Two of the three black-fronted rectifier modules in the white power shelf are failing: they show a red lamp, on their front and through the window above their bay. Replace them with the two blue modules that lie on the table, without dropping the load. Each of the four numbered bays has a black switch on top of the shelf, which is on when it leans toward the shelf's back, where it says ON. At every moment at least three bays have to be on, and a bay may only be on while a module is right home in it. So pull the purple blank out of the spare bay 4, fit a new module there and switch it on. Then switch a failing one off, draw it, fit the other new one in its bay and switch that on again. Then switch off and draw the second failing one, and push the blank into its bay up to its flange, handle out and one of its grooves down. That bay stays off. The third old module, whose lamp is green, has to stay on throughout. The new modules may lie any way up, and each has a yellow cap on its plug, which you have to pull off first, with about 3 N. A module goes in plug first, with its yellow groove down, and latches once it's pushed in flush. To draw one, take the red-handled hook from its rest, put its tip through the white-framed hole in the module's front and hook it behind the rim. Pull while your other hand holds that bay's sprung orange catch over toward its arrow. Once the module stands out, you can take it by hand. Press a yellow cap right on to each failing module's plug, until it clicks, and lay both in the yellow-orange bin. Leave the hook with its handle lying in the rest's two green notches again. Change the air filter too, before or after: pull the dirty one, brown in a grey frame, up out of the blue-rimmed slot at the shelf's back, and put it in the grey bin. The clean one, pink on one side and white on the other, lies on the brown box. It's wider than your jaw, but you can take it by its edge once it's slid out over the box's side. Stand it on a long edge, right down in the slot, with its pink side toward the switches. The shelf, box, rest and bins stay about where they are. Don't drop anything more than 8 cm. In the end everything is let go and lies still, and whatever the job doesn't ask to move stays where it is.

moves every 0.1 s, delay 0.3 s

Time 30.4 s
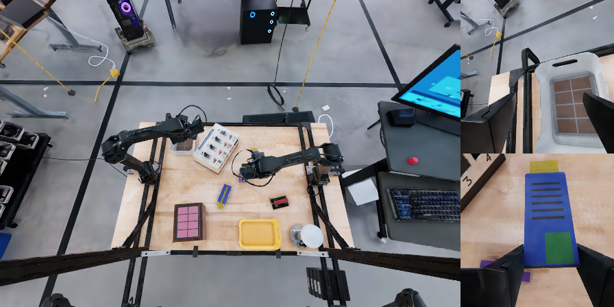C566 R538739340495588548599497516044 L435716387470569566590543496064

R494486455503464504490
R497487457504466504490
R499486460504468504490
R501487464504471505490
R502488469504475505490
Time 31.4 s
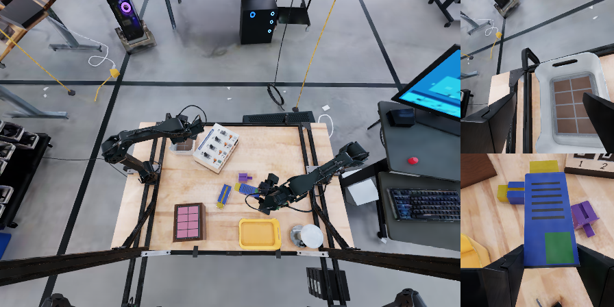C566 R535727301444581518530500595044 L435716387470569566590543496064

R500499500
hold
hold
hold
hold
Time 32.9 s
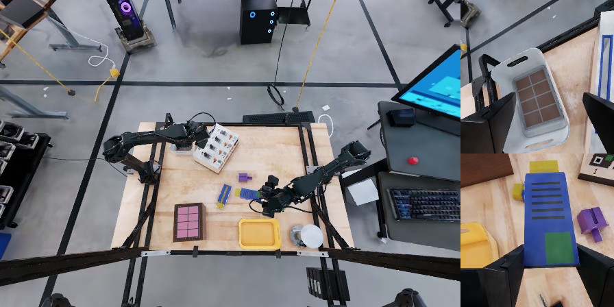C566 R535726297441579514521499598044 L456722378499578562587531462064

L570493390493558485500
L552486391496553483500
L533485402497545484500
L518487423499535488500
L508492453499522493500
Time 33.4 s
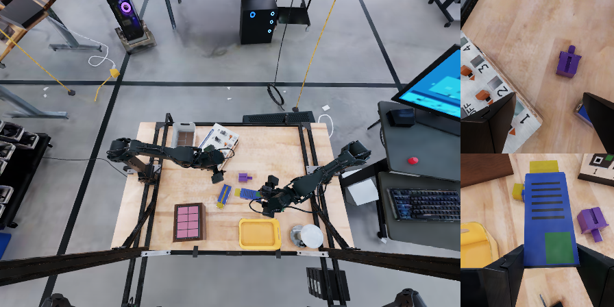C566 R535726297441579514521499598044 L497723331560578516520504402064

L503496481500509497500
L501499497
hold
hold
hold
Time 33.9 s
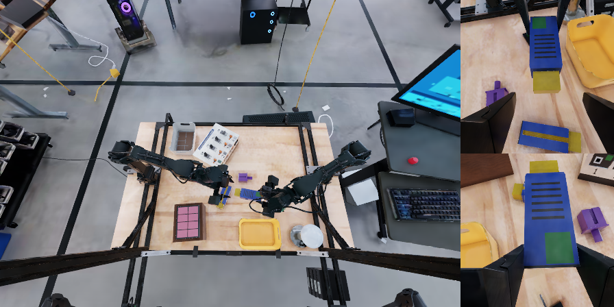C566 R535726297441579514521499598044 L505719304571568485478502402064

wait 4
L504504499
L509508498499499499500
L511510497
L511509497
L511509498
L511507499
L509507497499500500500
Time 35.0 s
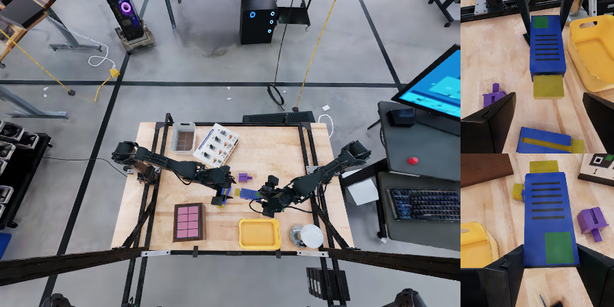C566 R535726297441579514521499598044 L508722303572568485479501402064

L508506498
L507505498
L504503499500500499460
L501500499500500499460
L500500500500500500469
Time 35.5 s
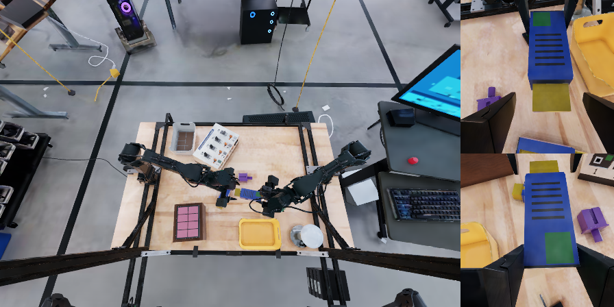C566 R535726297441579514521499598044 L512726303572568485479501402064

L499501500500500501487
L500500500500500500487
L500498500500500500487
L496500501
L494501501
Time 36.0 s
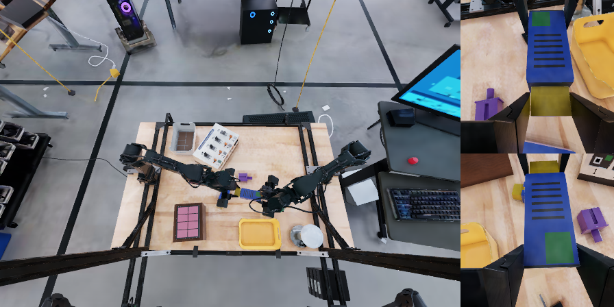C566 R535726298441579514521499598044 L513727302572568485479501402035

L493501502
L493501502
L494501501
L494501501
L495500501
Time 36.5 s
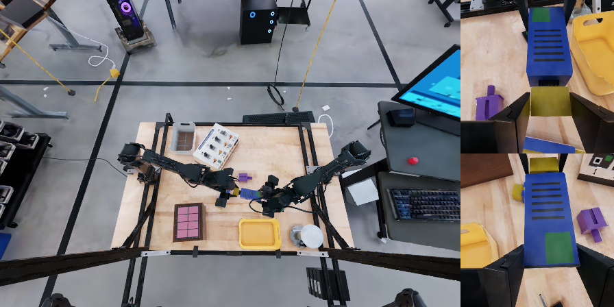C566 R535726298441579514521499598044 L511727303572568485479501402035

L494501502
L495500501
L495500501
L494501501
L495500500
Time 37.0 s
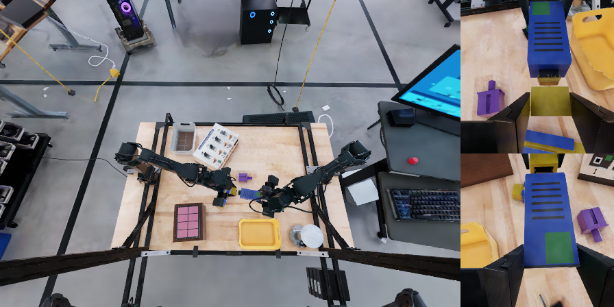C566 R535726297441579514521499598044 L508727303572568485479501402035

L495500501
L495500501
L495501502
L496500500
L497501500
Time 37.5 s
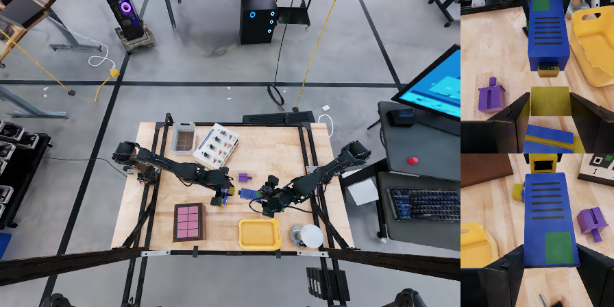C566 R535726297441579514521499598044 L506727304572568485479501402035

hold
hold
hold
L497503502
L489511508500498501490
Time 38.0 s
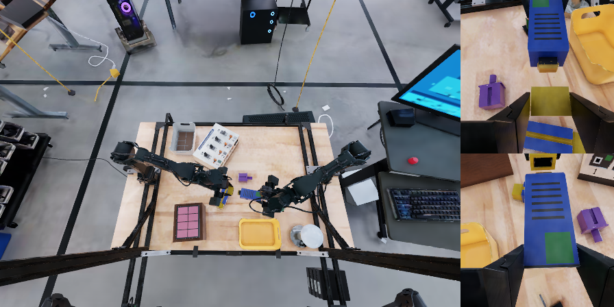C566 R535726297441579514521499598044 L505727304572568485479501402035

L478523515500496502490
L466533521500494504490
L458539524500493504490
L453541525501492505490
L452540524501493504490
L456535521501493504490
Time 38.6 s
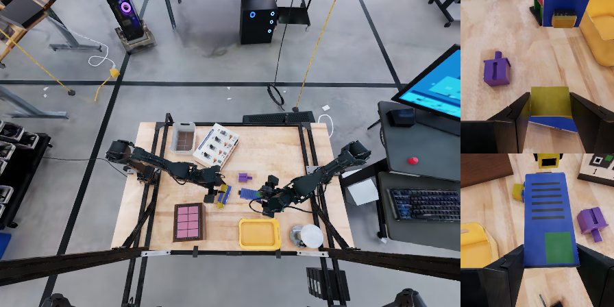C566 R535726297441579514521499598044 L494737310570570489485500401035

L464527516500495503490
L477516510500497502490
L490507505
hold
hold
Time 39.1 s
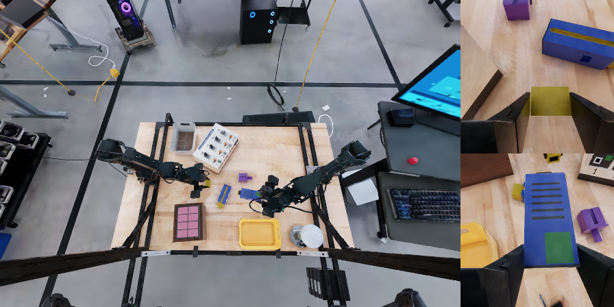C566 R535726297441579514521499598044 L474752320567574498496501400035

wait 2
R499501503
R495505511500502500490
R490510525500504499490
R486514538500506499490
R486518549500507499490
R487521558499508500490
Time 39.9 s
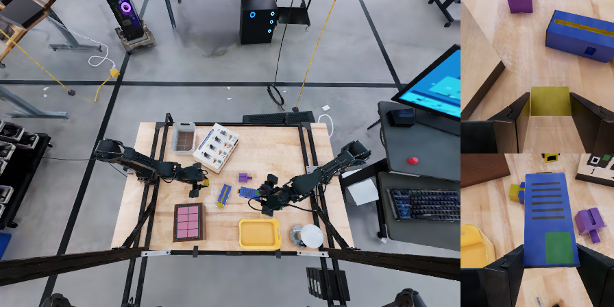C566 R534727301441579515523499597044 L472754321566575499497501400035

R491522565499509500490
R496521569500509501490
R502521570501509501490
R508520567501508501490
R513517562501508501490
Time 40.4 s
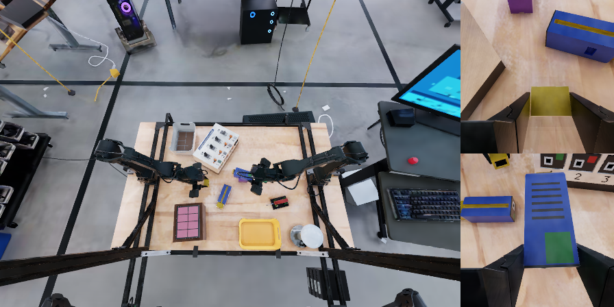C566 R528735324444580521535500594044 L472754321566575499497501400035

R516514555501507502490
R517512545502505502490
R514509533502504501490
R508505519
R503502508
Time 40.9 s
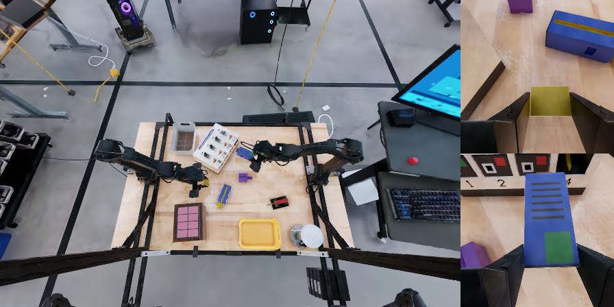C566 R533745359446578530549500587044 L472754321566575499497501400035

hold
hold
hold
hold
hold
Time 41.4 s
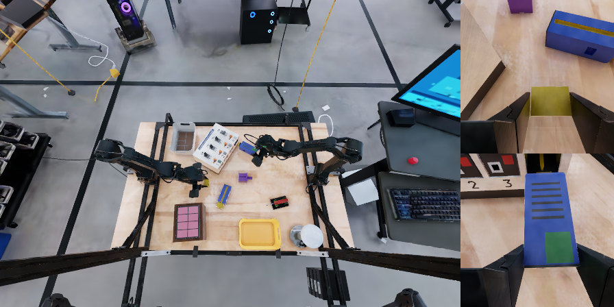C566 R536747366446578533551500586044 L472754321566575499497501400035

L500506500
L500513500
L500516500500500501490
L500511500
L500508500
L501507500
L500505500
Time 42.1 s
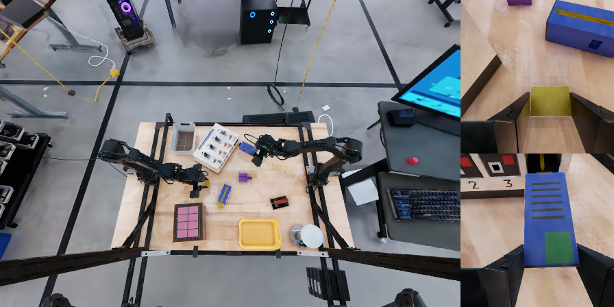C566 R536747366446578533551500586044 L472758321566575499497501400035

L500503500
L500501500500500500523
L500500500500500500523
L500500500500500500518
hold
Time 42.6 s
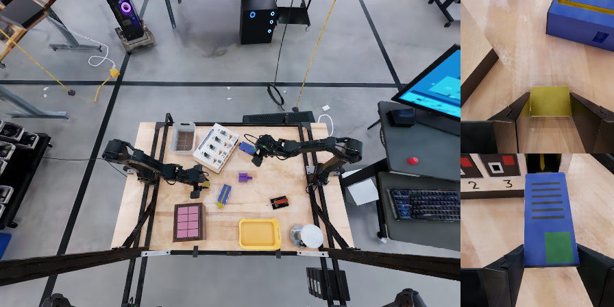C566 R536747366446577533551500586044 L472760321566575498497501400037

hold
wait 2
L499485499
L500469500
L500455500500500500460
L499450500500500500460
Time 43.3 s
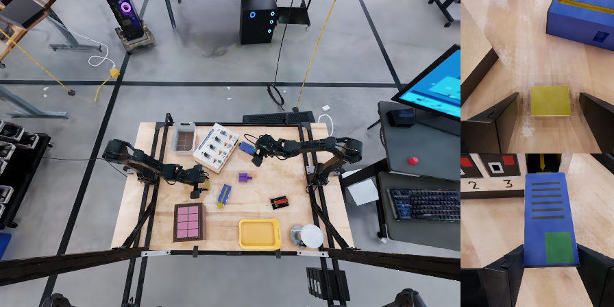C566 R536747366446577533551500586044 L472759321566575498497501400056

L500467500500500500460
L500490501500500500474
L500501501500500500488
hold
hold
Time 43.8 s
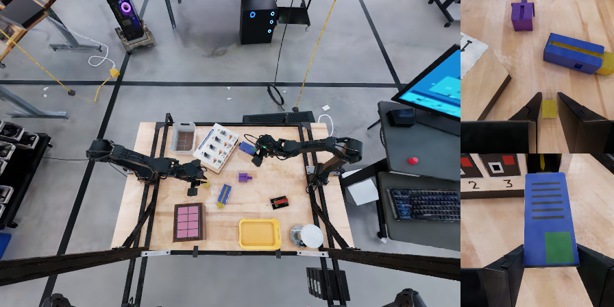C566 R536747366446578533551500586044 L472742321566575498497501400006

R499500500
R496499501
R496499502
R495499503
R495498503
R495498503
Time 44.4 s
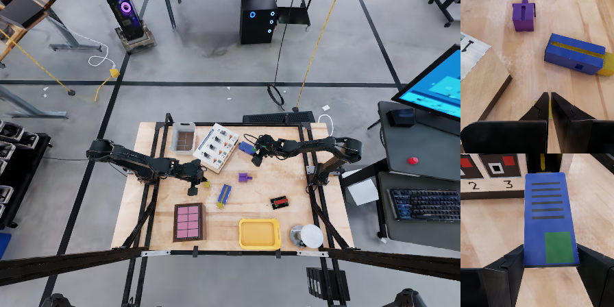C566 R535747366446577533551500586044 L472742321566575498497501400000

R497499502
R497499502
R496499502
R496500502
R495500503
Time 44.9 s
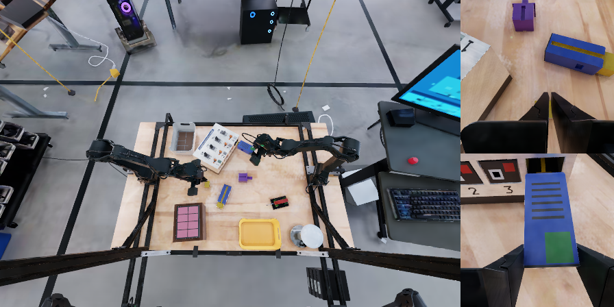C566 R534747367446578533551500586044 L472742321566575498497501400000

R495500503
R495499503
R496500502
R495498503
R496499503
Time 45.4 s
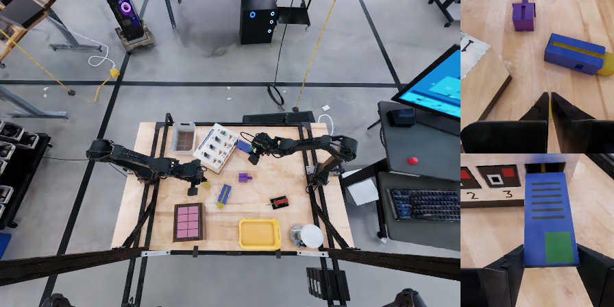C566 R531747368446578533551500586044 L472742321566575498497501400000

R496500502
R495499502
R495499503
R495499503
R496499503
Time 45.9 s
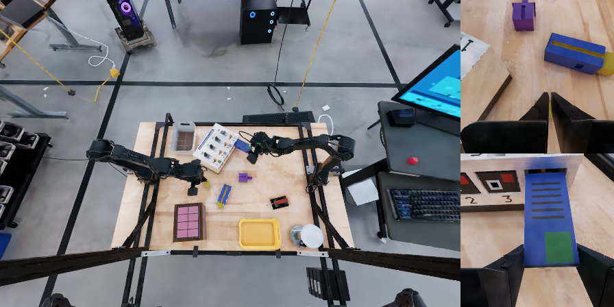C566 R529747369446578533551500586044 L472742321566575498497501400000

R495499502
R497500501
hold
hold
hold
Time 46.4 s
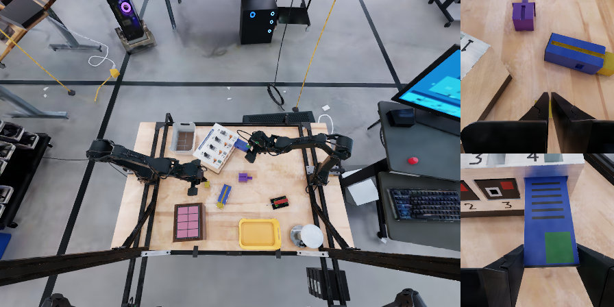C566 R527747371446578533551500586044 L472742321566575498497501400000

hold
R495500503
R490499506
R487499508500500501490
R487498508
R492499504
R492499505
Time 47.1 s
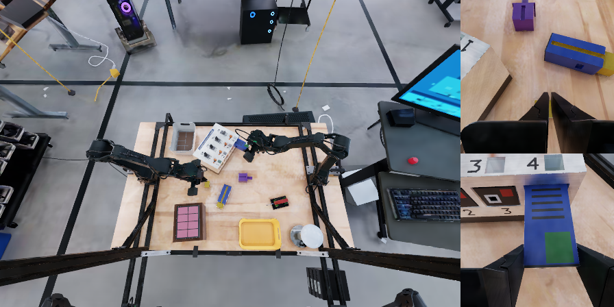C566 R525747372446577533551499586044 L472742321566575498497501400000

R489500507
R486499507
R487498508
R493499505
R495499504
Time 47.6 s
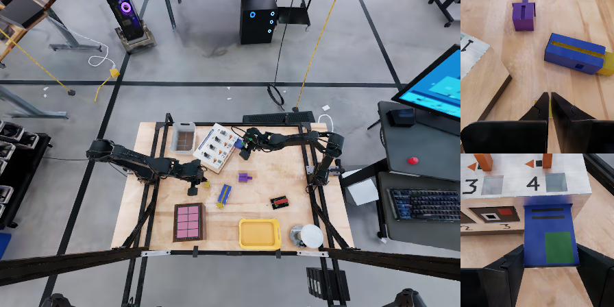C566 R520747375446577533551500586044 L472742321566575498497501400000

R494500504
R494499502
R498500502
R499499501500500500514
R499499500500500500510
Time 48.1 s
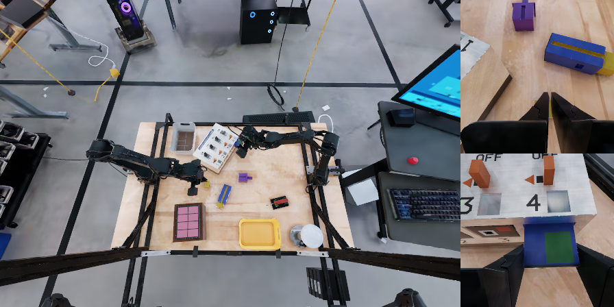C566 R516747378446577533551500586044 L472742321566575498497501400000

R500500500500500500508
hold
hold
hold
R505501497
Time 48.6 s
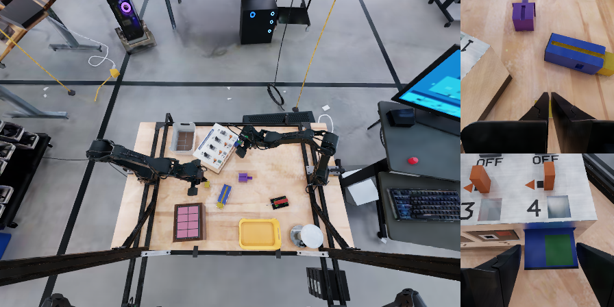C566 R515746378445577533551500586054 L472742321566575498497501400000

R510500495
R513500494501500501500
R512500494
R510501495
R509501495
R507501497
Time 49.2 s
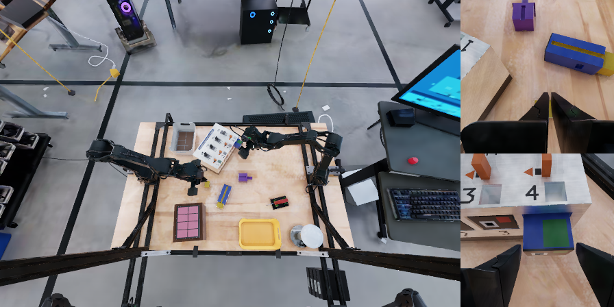C566 R519746376445577533551500586054 L472742321566575498497501400000

R503500499500500500460
R500499500500500500460
R500500500500500500460
R500500500500500500478
R500500500500500500493
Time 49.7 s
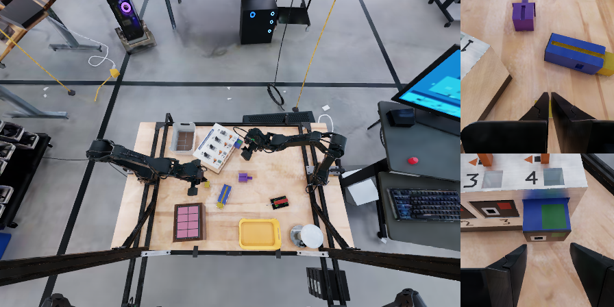C566 R522746374445577533551500586042 L472742321566575498497501400000

hold
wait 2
R497500501
R495500504
R493500504
R494499503
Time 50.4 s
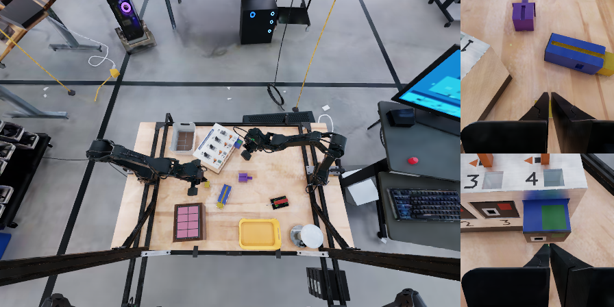C566 R522746374445576533551500586000 L472742321566575498497501400000

R495499503
R495499502
R495500503
R495499503
R495500503
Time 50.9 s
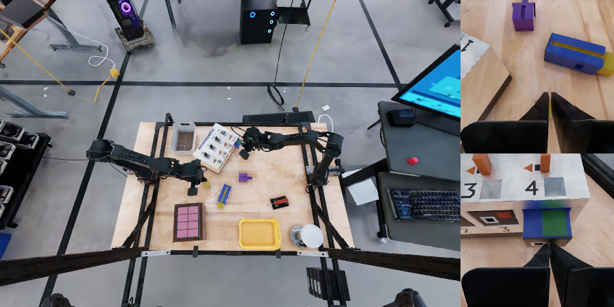C566 R519746376445577533551500586000 L472742321566575498497501400000

R495500503
R495500502
R495499503
R496500502
R495499503
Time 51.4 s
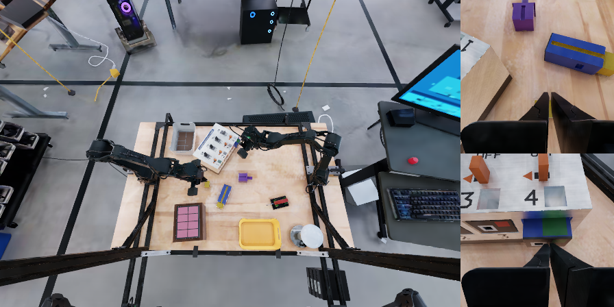C566 R517746377445577533551500586000 L472742321566575498497501400000

R495499502
R496499502
hold
hold
hold
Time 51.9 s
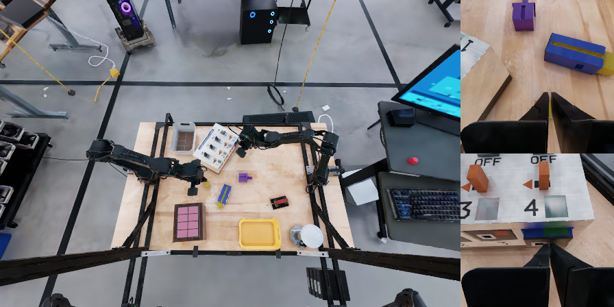C566 R515746379445577533551500586000 L472742321566575498497501400000

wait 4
R499500500
R497499502
R496499502
R497500502
R497500502
R496500502
R495500502
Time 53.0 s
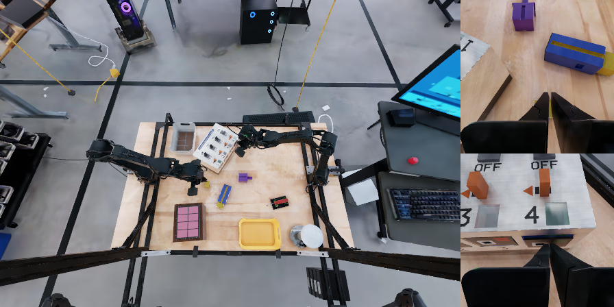C566 R514746379445577533551500586000 L472742321566575498497501400000

R497500502
R500500500
R500500500
hold
hold
